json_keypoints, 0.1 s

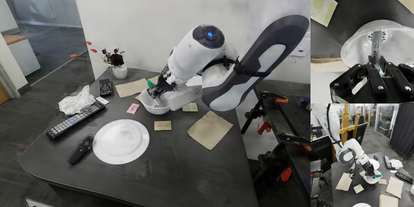R 599 -80 60, 40 -41 -82, 69 72 -2, 20. Camera 503 438 441, 15 -76 -63, -98 -20 2
{"arm": {"points": [550.6, -31.7, 159.0, 584.8, -95.0, 60.8, 612.5, -65.8, 60.0]}}

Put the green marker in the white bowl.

{"arm": {"points": [555.6, -32.8, 152.7, 598.0, -88.0, 54.4, 611.9, -73.7, 54.4]}}
